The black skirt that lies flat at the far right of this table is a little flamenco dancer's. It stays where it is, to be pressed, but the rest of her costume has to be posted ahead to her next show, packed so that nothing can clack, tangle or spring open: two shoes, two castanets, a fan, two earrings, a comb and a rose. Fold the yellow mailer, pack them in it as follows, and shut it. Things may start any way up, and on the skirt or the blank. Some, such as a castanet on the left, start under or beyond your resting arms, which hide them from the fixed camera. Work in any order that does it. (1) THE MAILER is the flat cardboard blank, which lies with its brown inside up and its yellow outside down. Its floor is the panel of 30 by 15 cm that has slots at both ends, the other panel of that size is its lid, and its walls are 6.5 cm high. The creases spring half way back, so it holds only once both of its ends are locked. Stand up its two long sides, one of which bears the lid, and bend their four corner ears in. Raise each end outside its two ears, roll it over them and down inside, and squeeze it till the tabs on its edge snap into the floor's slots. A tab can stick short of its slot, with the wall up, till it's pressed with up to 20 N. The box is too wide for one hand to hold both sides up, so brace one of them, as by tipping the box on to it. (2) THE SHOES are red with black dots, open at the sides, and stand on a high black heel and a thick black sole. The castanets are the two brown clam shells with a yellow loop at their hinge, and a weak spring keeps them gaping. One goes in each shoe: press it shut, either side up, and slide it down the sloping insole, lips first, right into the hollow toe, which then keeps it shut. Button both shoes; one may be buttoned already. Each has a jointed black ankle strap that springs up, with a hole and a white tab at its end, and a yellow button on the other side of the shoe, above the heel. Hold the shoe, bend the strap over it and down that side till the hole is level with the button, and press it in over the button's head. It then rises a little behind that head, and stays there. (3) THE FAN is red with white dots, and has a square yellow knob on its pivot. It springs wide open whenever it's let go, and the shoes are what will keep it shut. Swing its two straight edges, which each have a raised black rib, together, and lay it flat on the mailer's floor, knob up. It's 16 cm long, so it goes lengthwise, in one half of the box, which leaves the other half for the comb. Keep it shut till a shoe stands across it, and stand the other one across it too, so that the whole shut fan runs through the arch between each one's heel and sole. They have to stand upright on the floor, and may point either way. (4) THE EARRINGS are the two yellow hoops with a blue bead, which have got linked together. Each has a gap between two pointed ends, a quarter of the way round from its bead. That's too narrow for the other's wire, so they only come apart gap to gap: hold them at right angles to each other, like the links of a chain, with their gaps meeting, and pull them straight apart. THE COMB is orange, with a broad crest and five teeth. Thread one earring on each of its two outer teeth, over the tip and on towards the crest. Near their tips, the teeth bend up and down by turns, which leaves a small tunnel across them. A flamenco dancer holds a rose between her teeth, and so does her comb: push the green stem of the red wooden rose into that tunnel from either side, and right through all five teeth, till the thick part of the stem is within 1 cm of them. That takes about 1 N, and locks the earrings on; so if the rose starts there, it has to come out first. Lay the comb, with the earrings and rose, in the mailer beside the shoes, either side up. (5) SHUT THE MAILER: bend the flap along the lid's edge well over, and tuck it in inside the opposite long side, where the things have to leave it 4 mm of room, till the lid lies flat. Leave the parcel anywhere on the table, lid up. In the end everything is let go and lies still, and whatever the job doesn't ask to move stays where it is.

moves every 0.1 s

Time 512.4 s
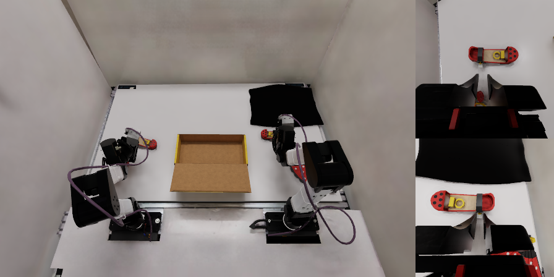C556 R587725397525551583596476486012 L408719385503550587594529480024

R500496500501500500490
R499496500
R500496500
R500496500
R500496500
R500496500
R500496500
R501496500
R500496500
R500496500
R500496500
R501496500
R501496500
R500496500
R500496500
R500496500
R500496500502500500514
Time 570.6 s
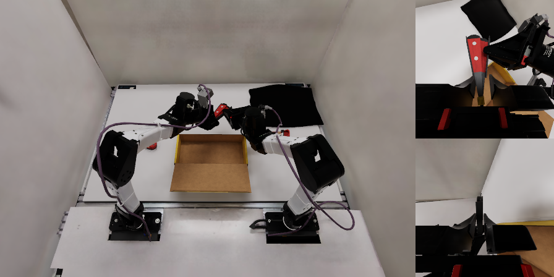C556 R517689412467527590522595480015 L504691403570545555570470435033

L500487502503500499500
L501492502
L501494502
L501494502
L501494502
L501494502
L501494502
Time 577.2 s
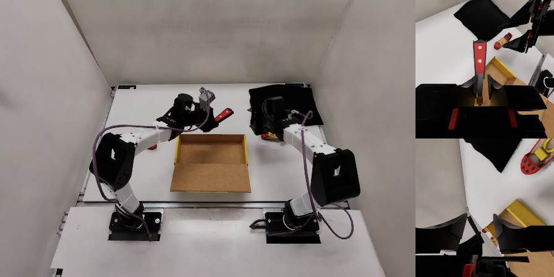C556 R545693406489566574515575436063 L505690400576542550562479424024

R529532488470512500500 L510509474515526503490
R529529488470512501500 L511509473516527502490
R529528488470513501500 L511509472516527501490
R529529486470513502505 L510509471516527501490
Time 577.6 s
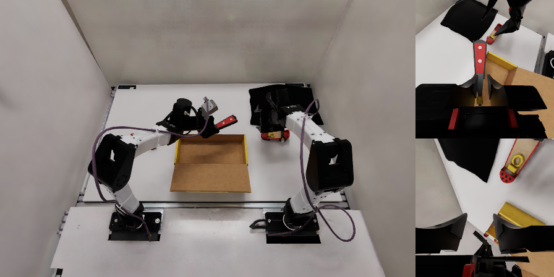C556 R554698407497583556506556417064 L507693393585538536541494409024

R529529484469513502505 L510509471516527500490
R529529482468514502505 L510508471517527499490
R529527482468514503500 L510509470517527499490
R525529483470513503500 L509510469516527498490
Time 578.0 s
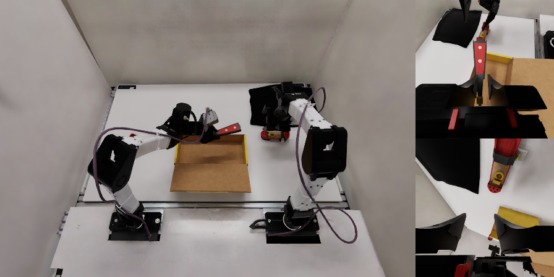C556 R563703408501593536494536407069 L509694387592533522520510403024

R521531483472512503500 L509511469516526498490
R513535485477508502500 L506515473512522499490
R505535488482505502500 L504519477507517500490
R501532490487504501500 L502521482503513501490
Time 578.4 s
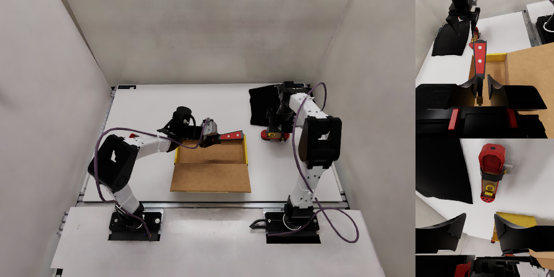C556 R567712408502598520488520403069 L511695382595529510503524403024

R501522491490503501500 L501521486500509501490
R501513492493503501500 L499525489496506503490
R501508493494503501500 L498530490493504504490
R501506493495503501500 L498533491491503505490
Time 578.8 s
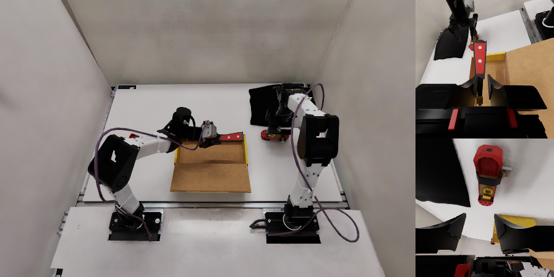C556 R567714408502599517488517402069 L511695381595529509500529404024

R501506493495503501500 L497535491490502506490
R501507491494503501500 L497537491489502506490
R501508491494503501500 L496536491489501506490
R501508491494503501500 L496537492488500507490
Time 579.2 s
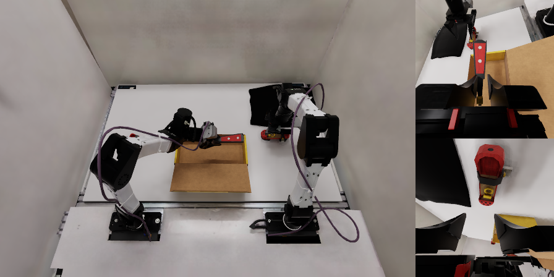C556 R567714408502599517487517402069 L511698382595530508499527404024

R501508491494502501500 L496535491489500507490
R501508491494502501500 L496533491489500506490
R501508491494502501500 L496531491490501506490
R501508491494502501500 L495530491490501506490
R501508491494502501500 L495530491490501506490
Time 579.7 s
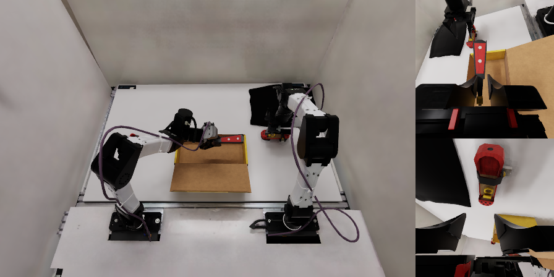C556 R567714408501599517487517402069 L511699382595531508499527404024

R501507491495502501500 L495530491490501506490
R501504493496502500500 L495529491490501505490
R501501495 L496529492490501505490
R501501496 L496529492490500505490
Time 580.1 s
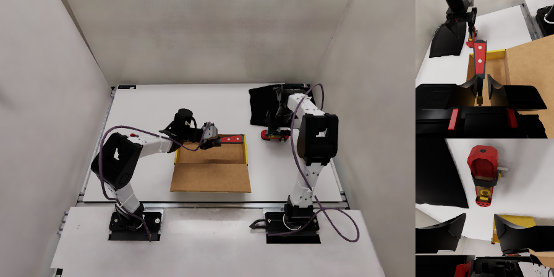C556 R567716407501599513486513402069 L511699382595531508499527404024

R501501497 L496529492490501505490
R501501498 L496528492490501505490
R501501498 L496528492490501505490
R501501498 L496528492490500505490
R501501498 L496528492490501505490
R501501498 L496528491490501505490
R501501498 L496528492490501505490
R501501498 L496528492490501505490
R501501498 L496528491490501505490
L496527492490501505490
L496527492490501505490
L496527492490501505490
L496527491490501505490
R500500500 L500500500500500500490
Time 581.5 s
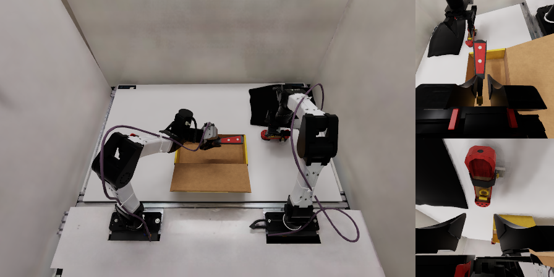C556 R567716406501599512485512402069 L511701381594532507499525403024

L500500500
L500497500
L500497500
hold
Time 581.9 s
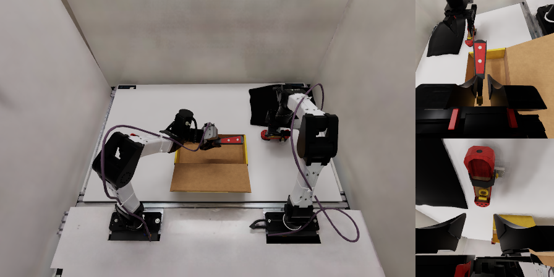C556 R567716406501599512485512402069 L511701382595532507499525403024

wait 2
R501500501 L498505496497500501490
R503500501 L497511493495501503490
R503499501 L497512492494501503490
R503499501 L496516490492501504490
R503499501 L495519489491501505490
R503499501 L495521488490501505490
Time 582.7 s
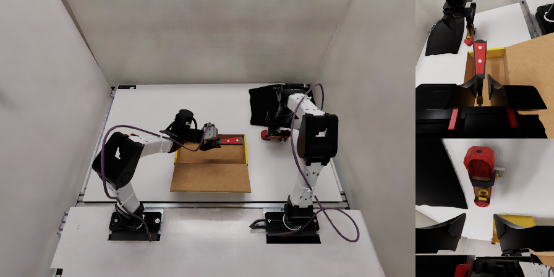C556 R567716406501599512485512402069 L511701381594533507499524403024

R502499501 L495522487490501505490
R502499501 L495521488491501505490
L496520489491501504490
R501500499 L496518490492501504490
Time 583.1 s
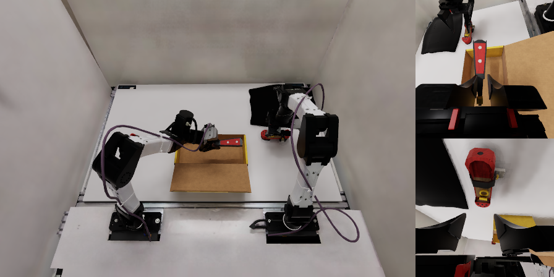C556 R568716406501599512485512402069 L510703380594534506498522402024

L498515492494501503490
L499513495496501502490
L499511496497501501490
L499511496497501501490
L499511496496501501490
L499511496496501501490
L499512496496501502490
L499512496496501502490
L499511496496501501490
L499511496496501501490
L499512496496501502490
L499512496496501502490
L499512496496501502490
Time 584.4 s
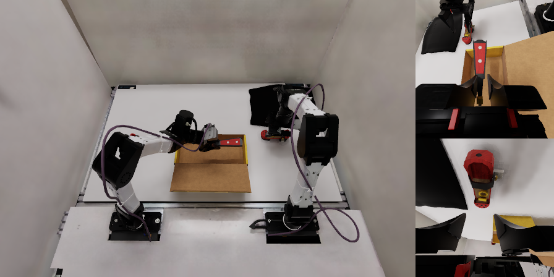C556 R568716406501599512485512402069 L510703380594534506498522402024

L499512496496501501490
R499498501 L499512496496501501490
R499499501 L499511496496501501490
R500498501 L499511496496501502490
R500499501 L499511496496501501490
R500498501 L499511496496501501490
R499498501 L499511496496501502490
R499498502 L499511496496501501490
R499498502 L499511496496501501490
R500498501 L499511496496501501490
R500498501 L499511496496501502490
R500498501 L499511496496501502490
R500498501 L499510496497501501490
R499498501 L499509496497501501490
R500498502 L499509496497501501490
R500498501 L499509496497501501490
R500499501 L499508496497501501490
R499498502 L499508496497501501490
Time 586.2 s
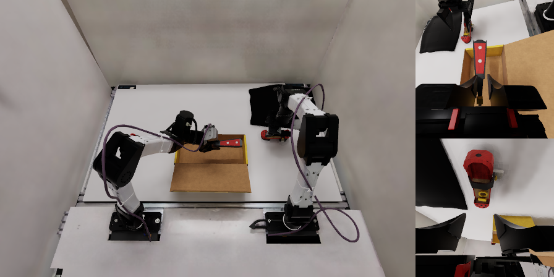C556 R568716406501599512485512402069 L510704380594535506498521402024

R499498502 L499507496
R500498501 L500506497
R500498501 L500505497
R499498501 L500505497
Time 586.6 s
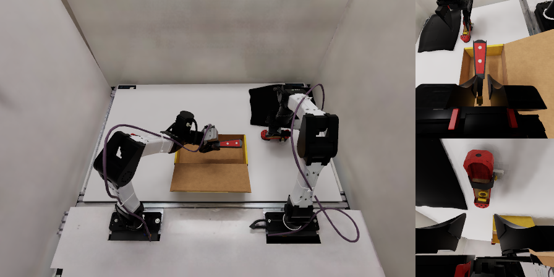C556 R568716406501599512485512402069 L510705380593535506498520402024

R499498502 L500503497
R500499501 L500503497
R500498502 L500503497
R500498502 L500503497
R499498502 L500503497
R499498502 L500503497
R500499501 L500503497
R500499501 L500503497
R500498501 L500502498
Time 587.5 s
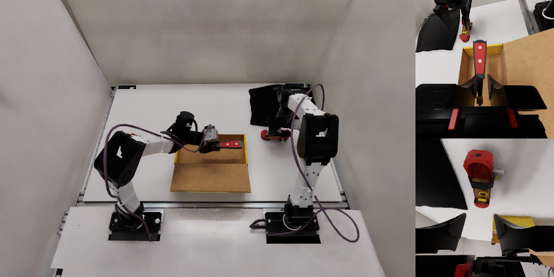C556 R568716406501599512485512402069 L510705379593536505498519402024

R499498501
R499498501
R500498502
R500498501
R499498501
R499498501
R500498501
R499498502
R499498502
R499498501
R500498501
R499498501
R499498501
R500498501
R500499501
R499498501
R499498502
R499498502
R501507502499500500500 L500510501498500502490
R502515502497501500500 L499521501496500503490
R502523502495501500500 L500529501494500504490
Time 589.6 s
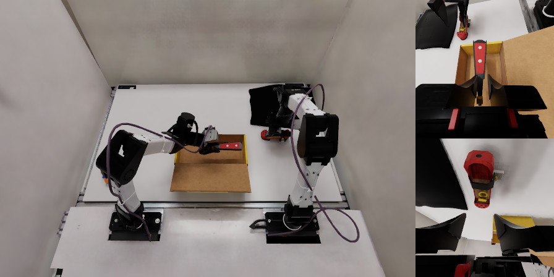C556 R568717406501599511485511402069 L510710379593538503497516401024

R501530502493501500500 L500529502494500504490
R500532502492500500500 L501525502495500504490
R499530503493500500500 L501521504496500503490
R499518506496500500500 L502517505497500502490
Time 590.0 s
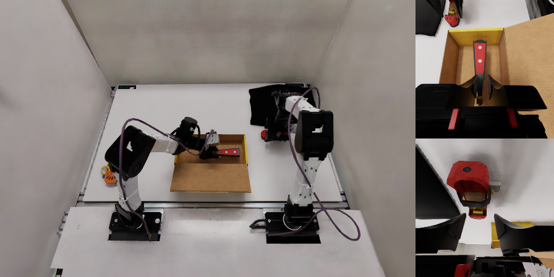C556 R569725404501600503485503401069 L509719378590543500496508400024

R499508507 L503514506498500502490
R499502508 L504509508499500501490
R499500507 L505500509
R499501506 L506498510
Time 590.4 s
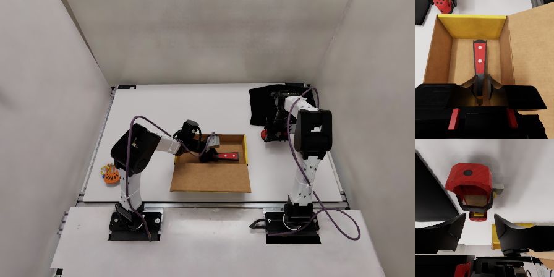C556 R569727405501600501485502401069 L508726377589546498496502400024

R499501505 L505497510502500499490
R499501505 L505499510
R499501505 L506500510501500499490
R499501505 L506500510501500499490
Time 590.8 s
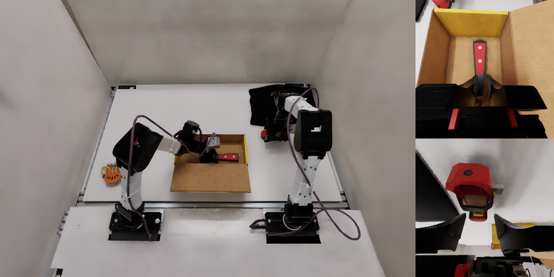C556 R569727405501600502485502401069 L509728377589546497496501400024

R499501505 L505500510
R499502504 L504500508
R499503502 L502500507
R500503500 L502500507
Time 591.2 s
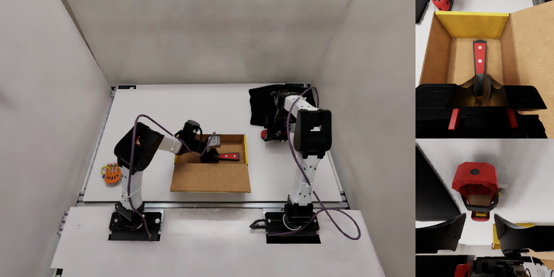C556 R569727406501600502485502401069 L509728378589545496495501400024

L502500507
L502500507
L501500507
L501500507
L501500506
L501500506
L500500506
L500500506
L500500506
L500500506
L500500505
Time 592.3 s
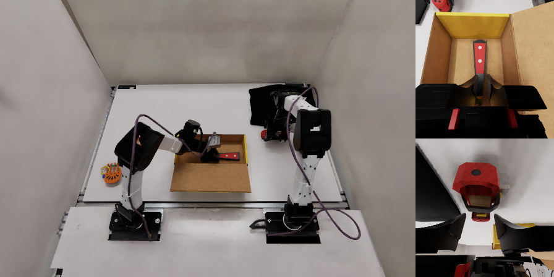C556 R569728407501600502485502401069 L510728378589545496495501400024

L500500505
L500500504
L500500504
L500500504
L500500504
L500500503
L500500503
L499500503
L499500503
L499500503
L500500502
L499500503
L500500503
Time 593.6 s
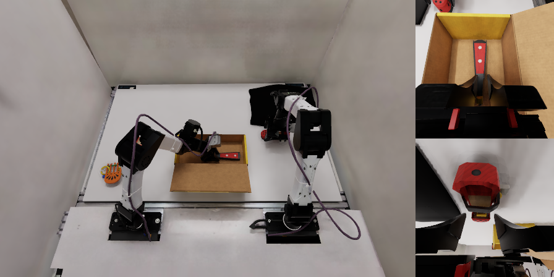C556 R569728407501600502485502401069 L510728379589545496495501400024

R499500500500500500460 L499500503
R499500500500500500460 L500500502
R500500500500500500460 L499500503
R500500500500500500460 L500500502
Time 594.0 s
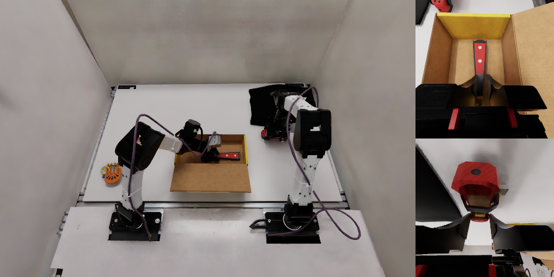C556 R569728406501600502485502401044 L510728379589545496495501400024

R500500500500500500460 L499500503
R500500500500500500460 L500500502
L499500503
L500500502
L499500503
L500500502
L499500503
L500500502
L499500503
L499500502
L499500503
L500500502
L500500502
L500500502
L499500503
R499488500503500500490 L499500503
R500477500506500500490 L499500503
R498461497510500500490 L499500502
R496446495514499501490 L500500502
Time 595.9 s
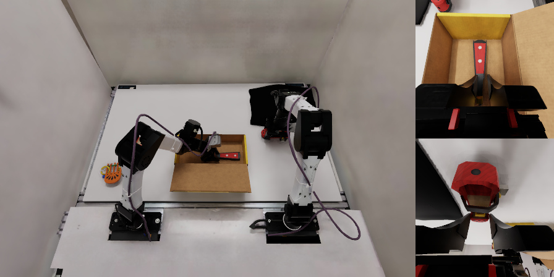C556 R569726406501600503485503401044 L510728379589545496495501400024

R491435491517498501490 L500500502
R488433488517497501490 L500500502
R484450484513492500490 L499500503
R480468481509487499490 L499500502
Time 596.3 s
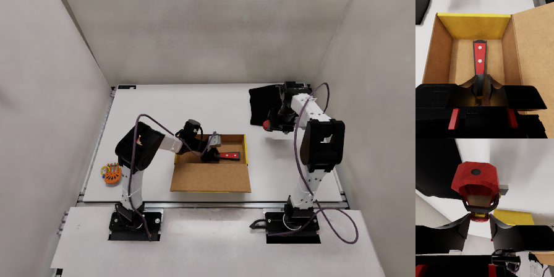C556 R567706404501598521488521403044 L510728379589545496495501400024

R480484480504482498490
R482491480503480497490
R482491481503478497490
R481490480504477497490
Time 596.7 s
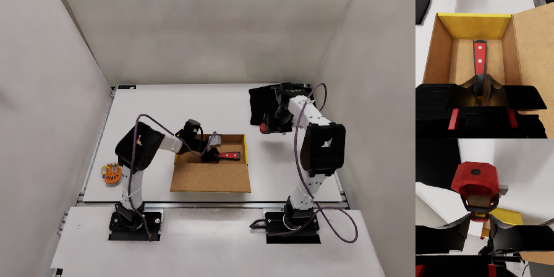C556 R562705399500598522505522403044 L510728379589545496495501400024

R478489480505475497490
R477490480505474497490
R477492480505474497490
R477492480505474497490
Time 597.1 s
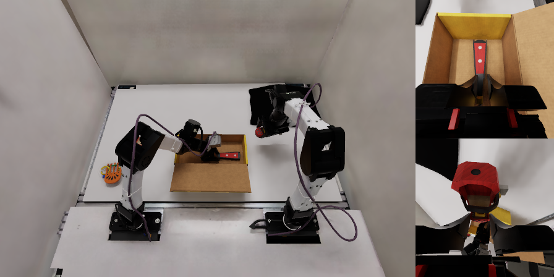C556 R556705393498598522529522407044 L510728379589545496495501400024

R477492481505474497490
R477491482506474498490
R478491482506473498490
R478492482506473498490
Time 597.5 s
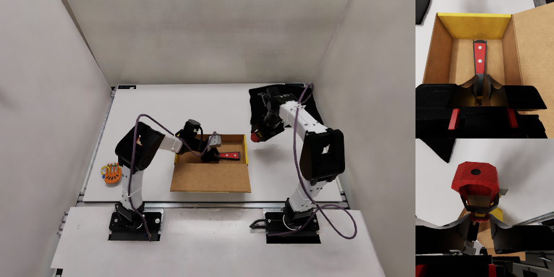C556 R551705388497597522549521415044 L510728379589545496495501400024

R477492482507473498490
R476493482507472499490
R476493482507472499490
R477492483507472499490
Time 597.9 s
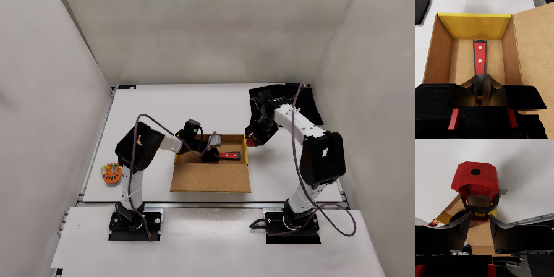C556 R545704382494597523569520431044 L510728379589545496495501400024

R476492484507472499490
R476492483507472499490
R476493482507472500490
R476493482507471500490
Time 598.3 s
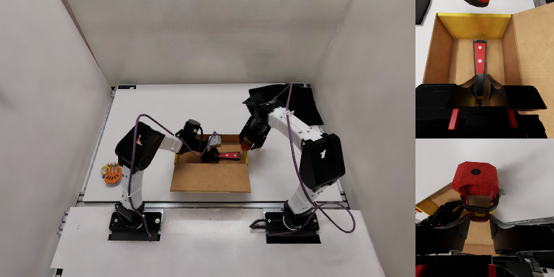C556 R539704376491597523587519455044 L510728379589545496495501400024

R476493482507471500490
R475493483508471500490
R476494483508471501490
R478495485507473501490
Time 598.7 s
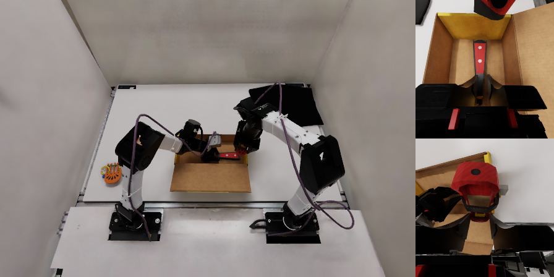C556 R533704372488597523596517477044 L510728379589545496495501400024

R483495490506479502490
R484497495504485502490
R486500498503490503490
R486502499502493503490
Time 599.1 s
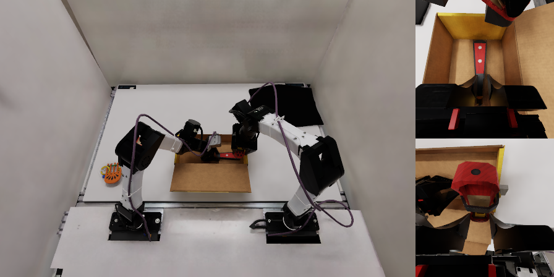C556 R530704369486596523599515494044 L510728379589545496495501400024

R485504500501495503490
R485506500500496502490
R484507500499496502490
R485504502500496503490
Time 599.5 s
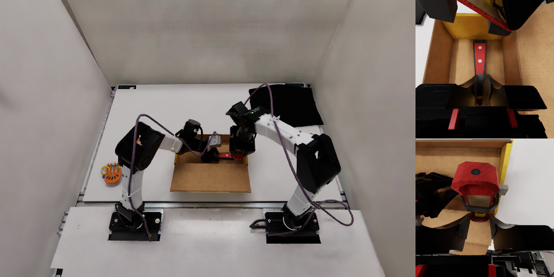C556 R529707368487597520599513496044 L510728379589545496495501400024

R486500503501497503490
R488496504502498504490
R488494504503498505490
R489494503503498505490
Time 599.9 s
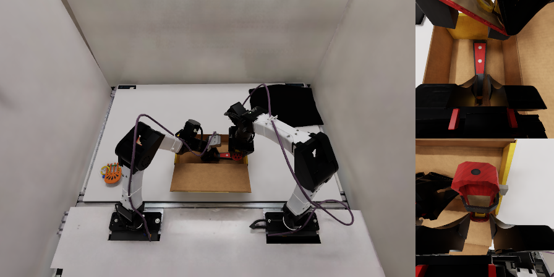C556 R528708368488597519599513497044 L510728379589545497495501400024

R490495503502498504490
R490495503502498504490
R490495503502498504490
R490495502502498504490
R490496502502498504490
R491496502502498504490
R491496502502498504490
R491496502502498504490
R492496502502498504490
R492496502502499504490
R492496502502499504490
R492496502502499504490
R492496502502499504490
